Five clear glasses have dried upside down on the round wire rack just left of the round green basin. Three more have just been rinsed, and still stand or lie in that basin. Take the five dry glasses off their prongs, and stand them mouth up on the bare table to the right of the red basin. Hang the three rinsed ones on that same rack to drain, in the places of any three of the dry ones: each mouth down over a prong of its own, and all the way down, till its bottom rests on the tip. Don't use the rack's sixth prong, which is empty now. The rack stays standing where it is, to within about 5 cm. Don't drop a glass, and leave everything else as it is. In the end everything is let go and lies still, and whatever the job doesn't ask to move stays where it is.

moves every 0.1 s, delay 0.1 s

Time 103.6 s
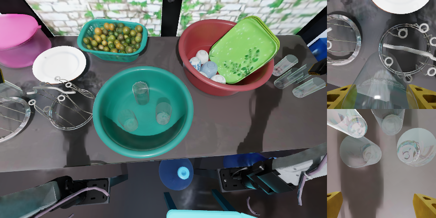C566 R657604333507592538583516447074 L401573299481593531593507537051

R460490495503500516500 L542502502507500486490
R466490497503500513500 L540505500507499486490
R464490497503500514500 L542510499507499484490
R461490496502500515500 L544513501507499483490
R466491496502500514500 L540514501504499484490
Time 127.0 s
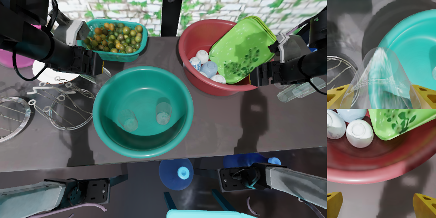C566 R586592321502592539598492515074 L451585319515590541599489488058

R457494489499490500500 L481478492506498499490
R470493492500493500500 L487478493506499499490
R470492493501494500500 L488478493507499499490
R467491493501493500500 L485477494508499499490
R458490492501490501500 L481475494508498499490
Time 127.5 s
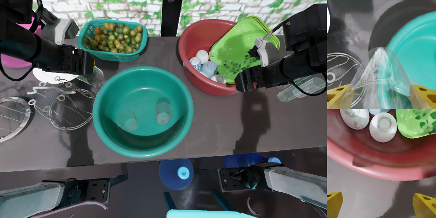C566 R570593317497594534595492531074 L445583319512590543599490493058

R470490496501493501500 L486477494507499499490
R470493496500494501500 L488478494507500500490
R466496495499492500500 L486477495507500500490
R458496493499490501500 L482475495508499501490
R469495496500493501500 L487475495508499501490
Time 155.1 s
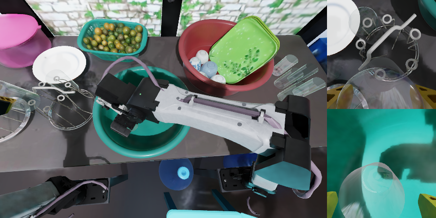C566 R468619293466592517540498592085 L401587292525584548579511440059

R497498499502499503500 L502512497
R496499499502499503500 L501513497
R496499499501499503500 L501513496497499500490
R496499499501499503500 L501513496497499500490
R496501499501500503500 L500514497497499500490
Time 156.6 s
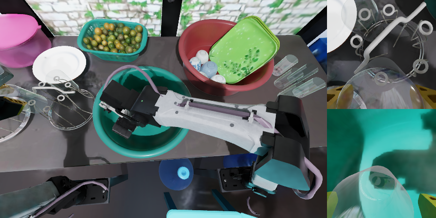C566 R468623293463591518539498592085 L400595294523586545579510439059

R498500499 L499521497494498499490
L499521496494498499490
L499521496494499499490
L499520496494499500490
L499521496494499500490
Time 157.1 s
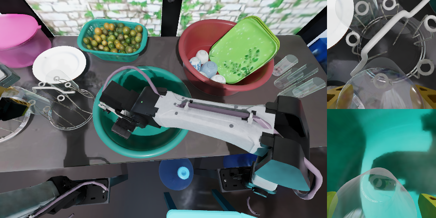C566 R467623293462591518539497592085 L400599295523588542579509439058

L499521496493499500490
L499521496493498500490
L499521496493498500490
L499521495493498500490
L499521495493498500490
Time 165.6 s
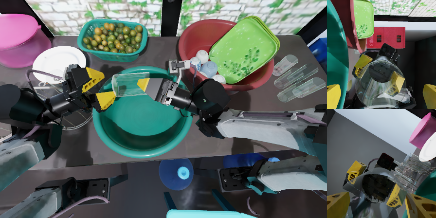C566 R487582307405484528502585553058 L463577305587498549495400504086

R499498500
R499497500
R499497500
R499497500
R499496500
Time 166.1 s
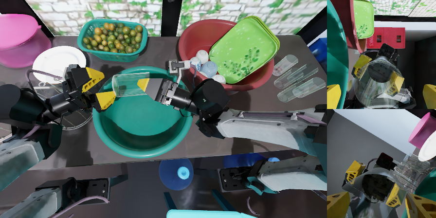C566 R487582307405484528502585553058 L463577305587498549495400504086

R499497500
R499496500
R499497500
R500498500
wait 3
L509500501
L516500501500501499500
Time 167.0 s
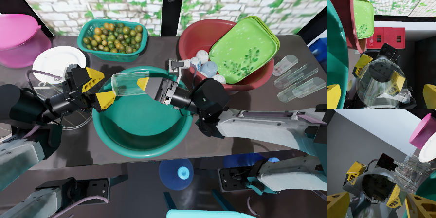C566 R487581307405484528502584554058 L464577305588498548495400504086

L519500503
L515500505
L511500506500498499500
L508498507500498499494
L507498507500497499494
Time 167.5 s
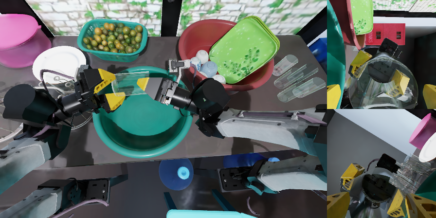C566 R487581307405484528502584554058 L471578305589497546494400504083

L507496506500497499500
L507495507501497499500
L507495507501497500500
L504495507501497500500
L502494506502498500500
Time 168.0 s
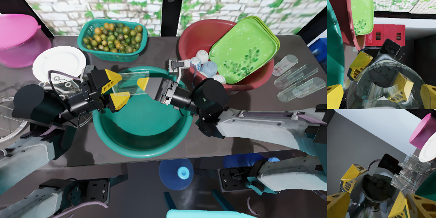C566 R487581307405484528502584554058 L474579305588497547494400506081

L500493506502498500500
L500493505
L500493505
L501493504
L501493504
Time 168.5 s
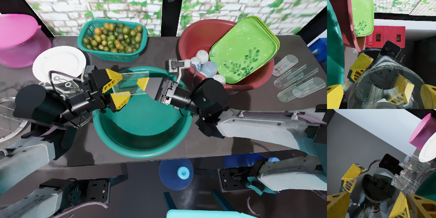C566 R487581307405484528502584554058 L474579306588497548493400506081

L500494503
L500495502
L500498501
hold
hold
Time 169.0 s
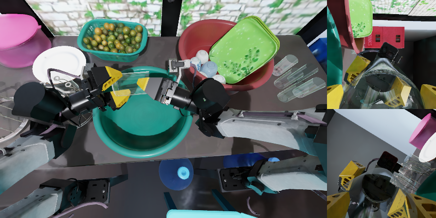C566 R487581307405484528502584554058 L474577307587496549494400504081

hold
hold
L500500500501500500467
L500500500500500500467
L500500500500500500485
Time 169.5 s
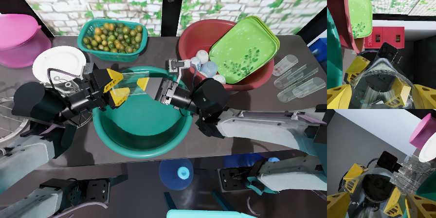C566 R487581307405484528502584554058 L474577307587496549494400504062

L500500500500500500487
L500500500500500500487
L500500500500500500486
R500499500500500501528
R500499500500500500528
R507501501499500500516 L493500500
R515504502 L487500500
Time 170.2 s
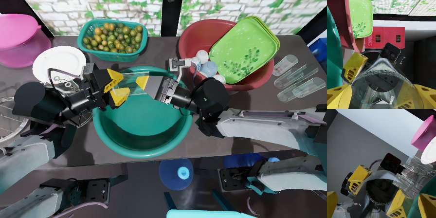C566 R487580308406482529501584555085 L474577307587497549494400504062

R529502501499503496500 L479498498501498502490
R538503497499504492500 L473496496502497503490
R532505494499503492500 L478493493503498503490
R530502494501504491500 L480486491506497507490
R528511495499506486500 L481482489506496510490
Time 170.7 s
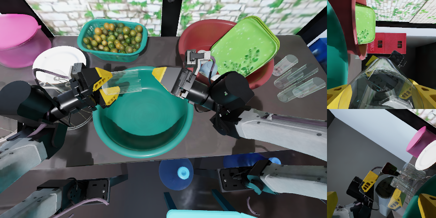C566 R499574310407486535508583556085 L465579308584503554497401510062

R533512496499508484500 L478475490511493514490
R534507497502509484500 L478470493514492516490
R534510499501510483500 L477474495513492518490
R533512501501510482500 L475478497512491519490
R533507504502510483500 L474479498512491520490
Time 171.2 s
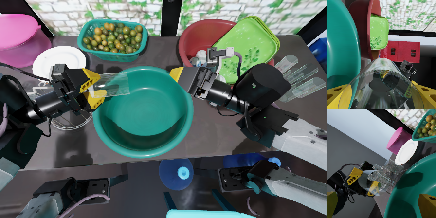C566 R512574308410506544530581550085 L458576305577517561511402514062

R533499507503510484500 L474480498511491521490
R533494507504509484500 L474480498510492522490
R533494507504509484500 L473481498509493522490
R533496507503508484500 L473482498509494522490
R533497507502508483500 L473483498508495522490
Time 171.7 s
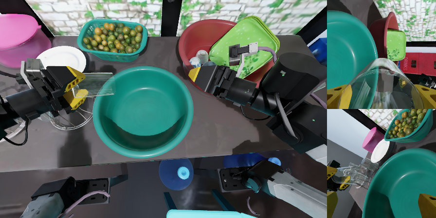C566 R527574309421528555555572543085 L449573303561537570535408518062

R533498507502507483500 L474485498506496522490
R533497506502507483500 L474487499504496522490
R534498506501506483500 L473489499503497522490
R534498506500506482500 L473491499502497521490
R534499506500505482500 L473491499501497521490
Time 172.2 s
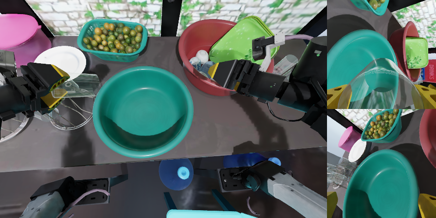C566 R542571310435546561573559534085 L441571301545554571557421524062

R533500506499504482500 L474492498500498521490
R534502506498504482500 L474493498499498521490
R534503507497503482500 L473494498499498521490
R534503507496503482500 L473495498498499520490
R534503507496503482500 L473495497497499520490
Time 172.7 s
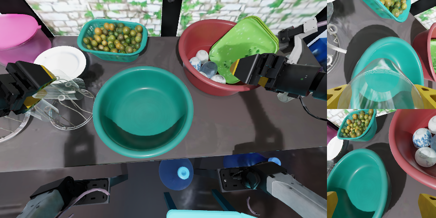C566 R554569310449559563585546527085 L433571300530567568573438529062

R534503506496502482500 L474496497496499520490
R535503505495502481500 L474496497495499520490
R536503505494502481500 L474497497494499520490
R536503505494502482500 L474497497494500519490
R537504505493501482500 L475499496494500519490
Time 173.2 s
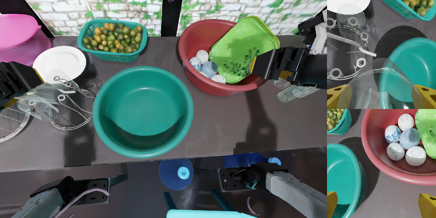C566 R569567312468574560595526518085 L424573299510580559586463536062

R537503504492501482500 L476499496493501519490
R534503504493501483500 L478504495492501517490
R530504504493500484500 L480506496493500515490
R526506502493500487500 L484508496493500512490
R518507502494500491500 L490504497496500508490
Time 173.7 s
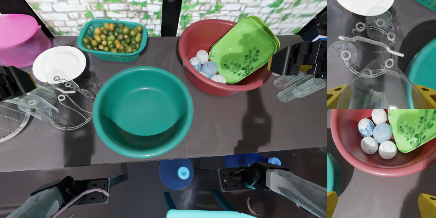C566 R581565313485582555599509514085 L417577297493586550591485538062

R515508501494500492500 L493505498497500505490
R514507500494500493500 L496506498498500503490
R514507500494500493500 L498508499497500502490
R513508500494500493500 L498510499497500501490
R512508499493500494500 L498512499497500501490
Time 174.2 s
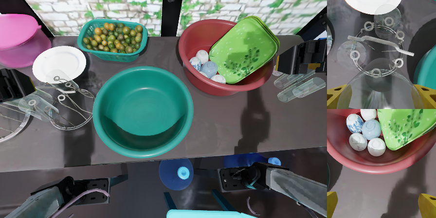C566 R586565314491585553599502513085 L415578297490587547592491537062

R512508499493500494500 L498513498496500500490
R512508500494501494500 L498514498496500500490
R509508500495500496500 L499513498497500500490
R506508500495500497500 L499511498
R504508500495500498500 L499508498
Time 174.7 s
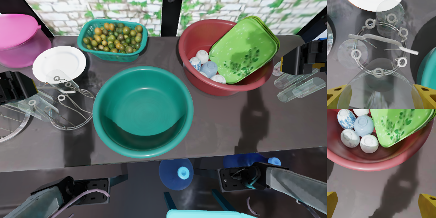C566 R589565313496586550599497513085 L415580296489589545593493537062

R503509500495500499500 L500507499
R502509500495500499500 L500507499
R502509500496500499500 L500507499
R501507500497500499500 L500505498
R500505499 L500503499
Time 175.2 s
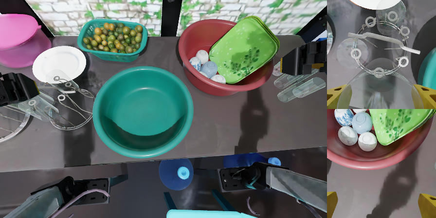C566 R590566314497587548599496513085 L414582296489589544593493537062

R500504499
R499504499
R499503500
R499503500
R499503500
R499502499
R499502499
R500502499
R500502499
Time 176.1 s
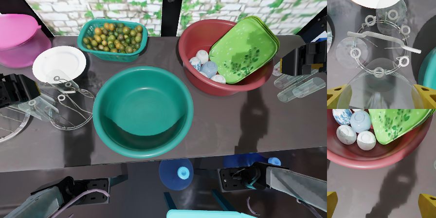C566 R590566314498588547599496513085 L415582296489589544593493537062

hold
hold
hold
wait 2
L499503499
L499505499499499500490
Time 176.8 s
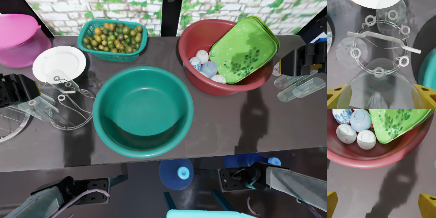C566 R590567314498588547599496513085 L414583296489589544593493537062

L499508498
L498508499
L497508498498500500490
L498508498
L498508499
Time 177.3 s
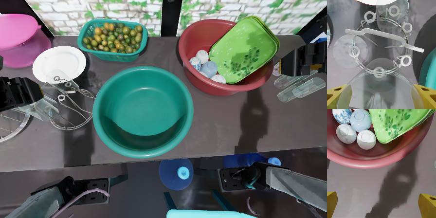C566 R590567314498588547599496513085 L415586296490590543593493537062

L498509499498500501490
L499509498
L499508498
L499508499
L499508499498500501490
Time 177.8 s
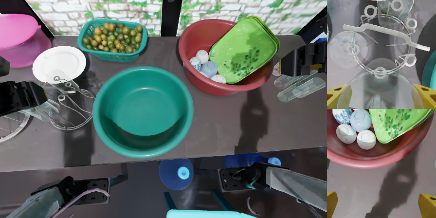C566 R590567314498588547599496513085 L414589295489590542592494538062

L499509499
L499509499
L500509499
L500509499498500501490
L500509499
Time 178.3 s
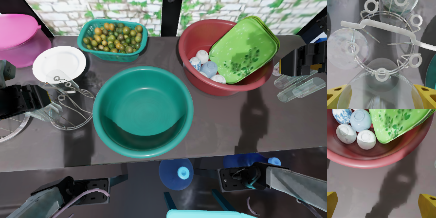C566 R590567314498588547599496513085 L414593295489591540592495538062

L501509500
L501509499498500501490
L501508499
L500508499498500501490
L501508499
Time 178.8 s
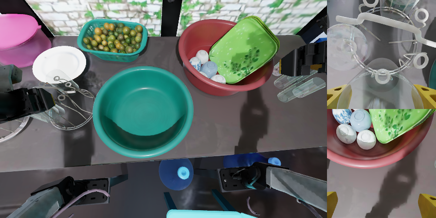C566 R590567314498588547599496513085 L414597295488592539592496538062

L501509500
L501509500498500501490
L501509499
L501509499
L500509499498500500490
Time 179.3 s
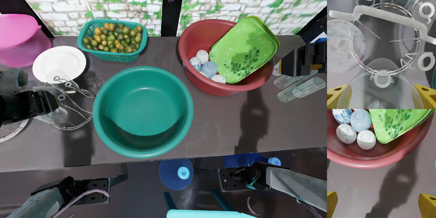C566 R590567314498588547599496513085 L414601295488592537592497538062

L500509499
L500509500498500501490
L501510500
L501510500
L500510499497500501490
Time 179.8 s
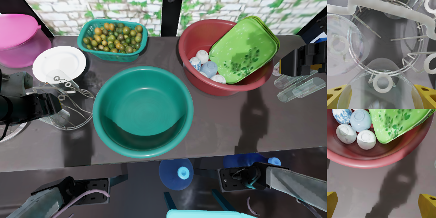C566 R590567314498588547599496513085 L414604295487592536592498538062

L500510499497500501490
L500510500497500501490
L500512500497500500490
L500512500497500500490
L500513500497500500490
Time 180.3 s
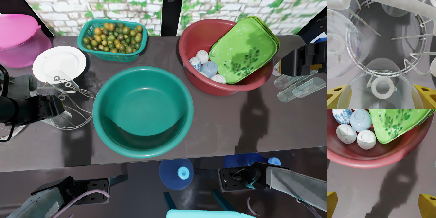C566 R590567314498588547599496513085 L414607295487593535592499538062

L500513500496500501490
L500514500496500501490
L500513501496500501490
L500510500497500500490
L500507500
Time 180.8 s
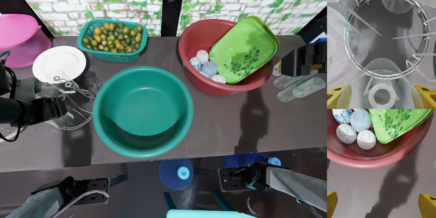C566 R590567314498588547599496513085 L414611295486593534592500538062

L500505500
L500505500
L500505500
L500505500
L500505499
L500500500500500500490
hold
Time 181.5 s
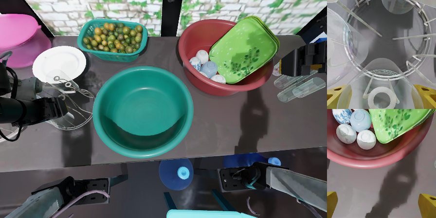C566 R590567314498588547599496513085 L414611295486593534592500538062

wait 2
L500500500500500500516
L500500500500500500516
L499480502501500500512
L499460505
L498445509504501501500
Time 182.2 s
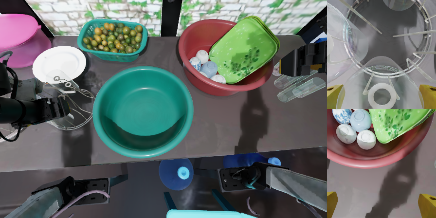C566 R590567314498588547599496513085 L415608294487594531592500538077

L498441513507502502500
L503440510507508502500
L507435511508514502500
L513430510509520501500
L517429508508525501500
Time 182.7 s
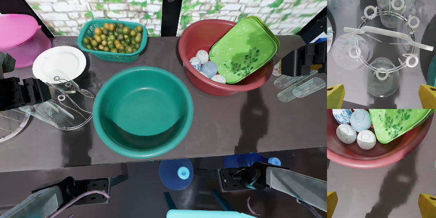C566 R590567314498588547599496513085 L415586297487592537594500533077

L514452507506520500500
L510475507505514500500
L507492503502508499500
L505494501502506499500
L505493500502504499500
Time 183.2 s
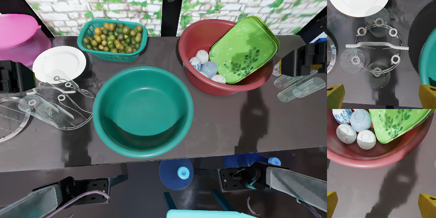C566 R590567314498588547599496513085 L418573298493590542599500517077

L504492500502504499500
L503493501502502500500
L502495501
hold
hold
